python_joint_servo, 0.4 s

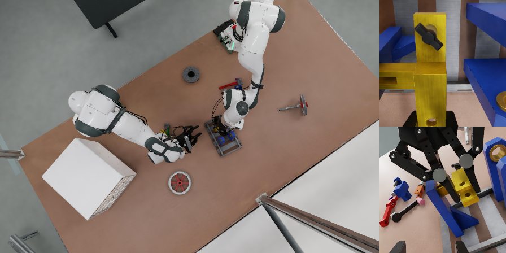R joints 23 17 6 -138 106 124 -125, 387 -99 137, -2 93 -38, 87 -17 -47, 46. L joints -41 29 -7 -107 -17 147 -115, 445 -2 122, -1 -30 -96, 99 -14 3, 25. Camera 547 -258 1466, -16 9 -98, 56 83 -1
right.servo_j([0.407, 0.299, 0.112, -2.406, 1.856, 2.168, -2.188])
right.gripper.move(0.046)
left.servo_j([-0.724, 0.504, -0.124, -1.875, -0.292, 2.563, -2.010])
left.gripper.move(0.025)

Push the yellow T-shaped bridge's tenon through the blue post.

left.servo_j([-0.740, 0.477, -0.124, -1.922, -0.292, 2.586, -2.029])
left.gripper.move(0.000)
